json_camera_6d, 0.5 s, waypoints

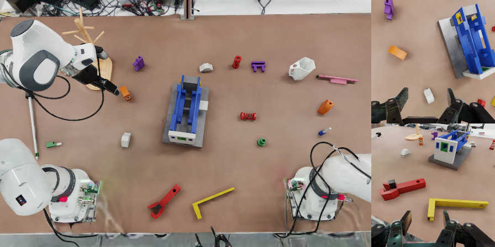R 73 412 828, -29 -50 82, 91 -40 8, 56. L -294 -127 866, 35 32 88, 83 33 -45, 70. Camera 1039, 0 -34 -94
{"right": {"position": [0.073, 0.412, 0.828], "rotation": [-0.292, -0.766, -0.572, 0.911, -0.405, 0.077], "gripper": 0.056}, "left": {"position": [-0.294, -0.127, 0.866], "rotation": [0.431, -0.890, 0.151, 0.832, 0.326, -0.449], "gripper": 0.070}}

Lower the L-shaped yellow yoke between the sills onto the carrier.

{"right": {"position": [0.083, 0.435, 0.866], "rotation": [-0.177, -0.736, -0.654, 0.937, -0.328, 0.117], "gripper": 0.057}, "left": {"position": [-0.295, -0.127, 0.865], "rotation": [0.427, -0.892, 0.147, 0.833, 0.326, -0.447], "gripper": 0.070}}
